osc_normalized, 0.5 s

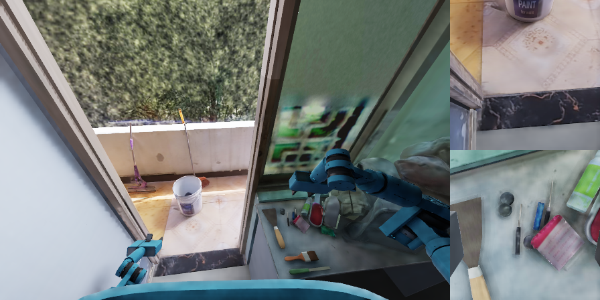R 502 -342 199, 35 -6 -94, -18 -98 0, 61. L 512 420 -215, 70 1 -71, 0 -100 -2, 72. Base. Camera 57 0 742, 82 -1 -57, -2 -100 -1

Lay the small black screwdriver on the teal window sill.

[-0.022, 0.033, -0.178, 0.025, 0.130, -0.019, -0.51, 0.000, 0.000, 0.000, 0.000, 0.000, 0.000, -1.00, 0.000, 0.000, 0.000]
